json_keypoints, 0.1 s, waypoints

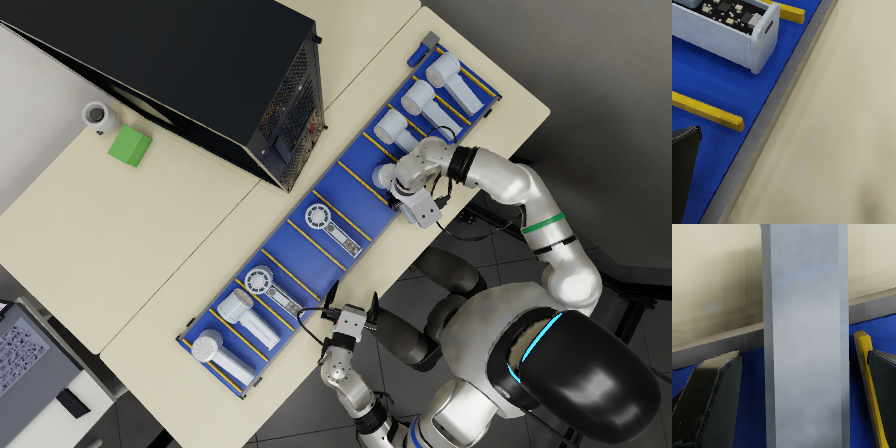R 283 -100 46, -24 6 -97, 20 98 2, 47. L 227 123 68, 39 -78 -49, -90 -44 -1, 82. Camera 329 79 867, 4 -4 -100, -73 -69 0
{"right": {"points": [311.3, -107.3, 161.9, 276.2, -132.5, 45.0, 289.8, -66.6, 46.1]}, "left": {"points": [179.7, 216.6, 126.7, 181.2, 100.5, 67.5, 272.3, 145.6, 68.7]}}

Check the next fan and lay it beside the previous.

{"right": {"points": [311.7, -107.5, 184.4, 274.5, -135.4, 68.5, 288.6, -68.0, 68.3]}, "left": {"points": [179.8, 216.6, 126.8, 181.3, 100.6, 67.5, 272.5, 145.7, 68.8]}}
